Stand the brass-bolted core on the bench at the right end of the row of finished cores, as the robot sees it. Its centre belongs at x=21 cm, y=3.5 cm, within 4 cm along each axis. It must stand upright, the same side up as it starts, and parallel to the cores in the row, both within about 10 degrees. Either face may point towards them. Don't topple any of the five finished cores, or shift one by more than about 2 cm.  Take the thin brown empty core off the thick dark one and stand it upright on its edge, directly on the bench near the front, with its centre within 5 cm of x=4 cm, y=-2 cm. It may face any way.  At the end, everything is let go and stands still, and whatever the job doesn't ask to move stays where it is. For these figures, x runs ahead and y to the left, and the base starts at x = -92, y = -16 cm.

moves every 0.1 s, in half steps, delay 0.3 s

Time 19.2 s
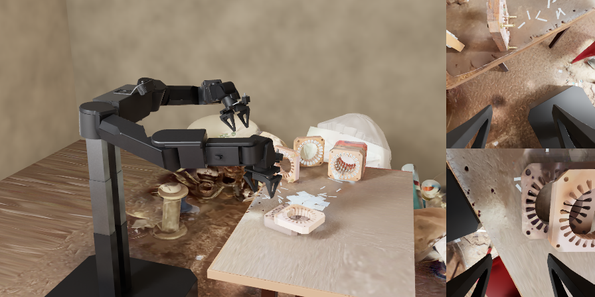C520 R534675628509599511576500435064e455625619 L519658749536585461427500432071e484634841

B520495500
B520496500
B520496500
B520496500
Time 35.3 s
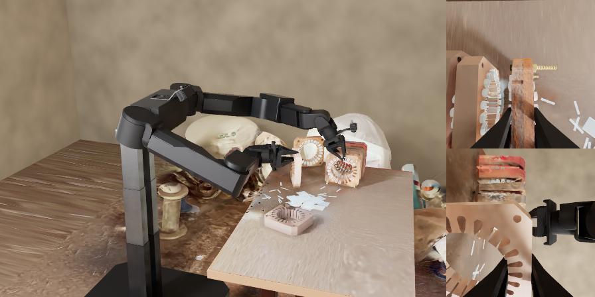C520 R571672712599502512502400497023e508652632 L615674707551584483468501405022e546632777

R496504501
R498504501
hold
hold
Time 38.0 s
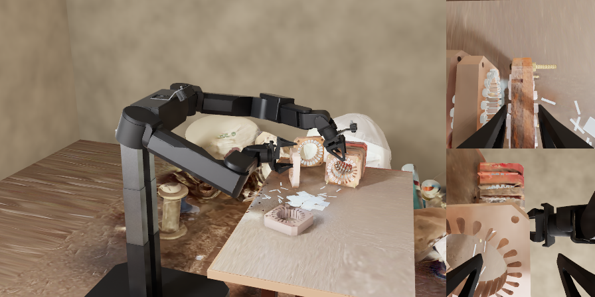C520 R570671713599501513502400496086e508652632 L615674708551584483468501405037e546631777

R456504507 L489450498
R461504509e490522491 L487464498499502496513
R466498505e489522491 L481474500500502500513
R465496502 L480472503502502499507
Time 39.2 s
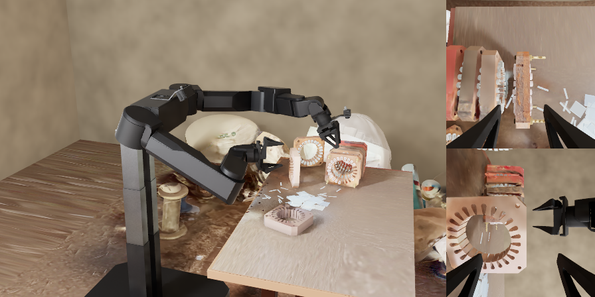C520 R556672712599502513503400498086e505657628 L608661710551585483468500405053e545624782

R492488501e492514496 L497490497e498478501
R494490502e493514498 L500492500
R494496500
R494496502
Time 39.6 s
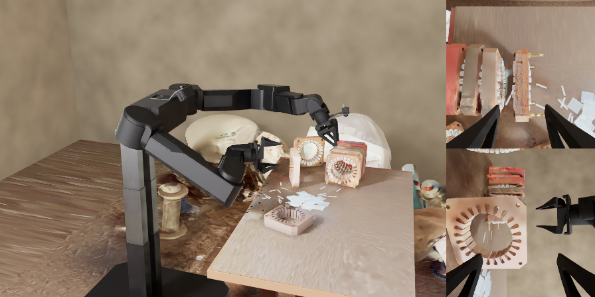C520 R554670712599502513502400498086e504659627 L607659710551585483468500405053e544623783

R496494501
R496496501 L497496499
R498496501 L499496498
hold
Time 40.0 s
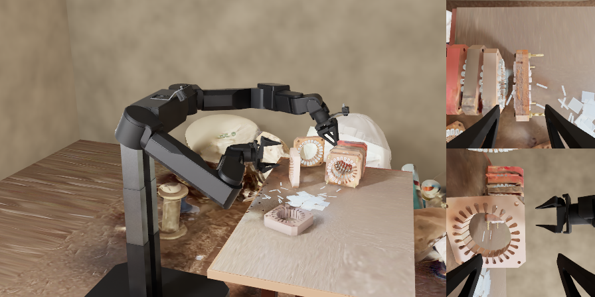C520 R554670712599502513502400497086e503660627 L607659711551585483468500405053e544622783

hold
hold
hold
hold
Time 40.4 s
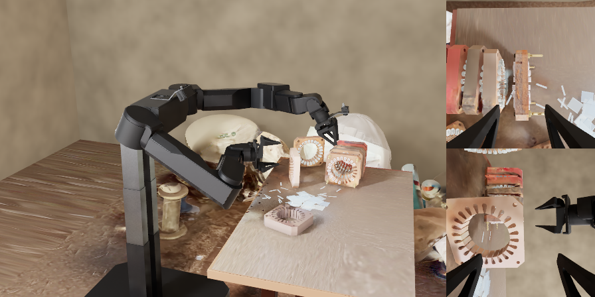C520 R553670712599502513502400497086e503660627 L607658710551584483468501405053e544621783

hold
hold
hold
hold
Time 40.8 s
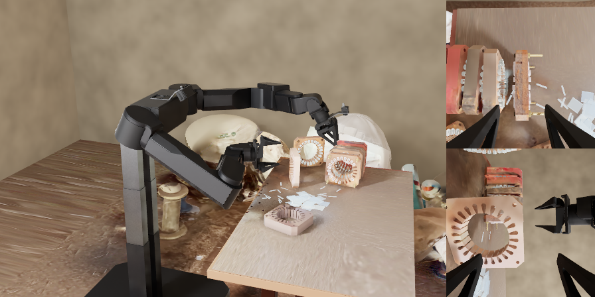C520 R553670712599502513502400497086e503660627 L607658710551584483468501405053e544621783

hold
hold
hold
hold
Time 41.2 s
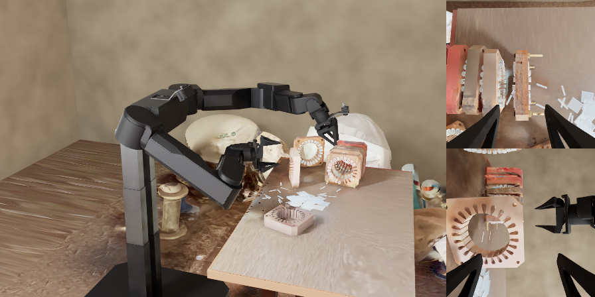C520 R553670712599502513502400497086e503660627 L607658710551584483468501405053e544621783

hold
hold
hold
hold
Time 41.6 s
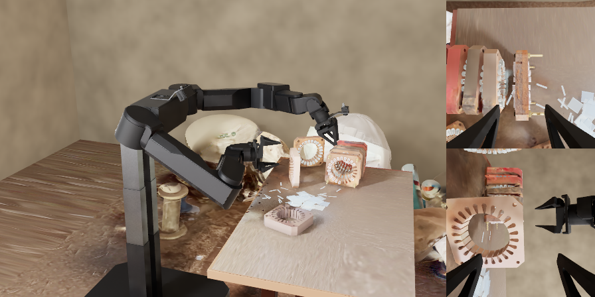C520 R553670712599502513502400497086e503660627 L607658710551584483468501405053e544621783

done
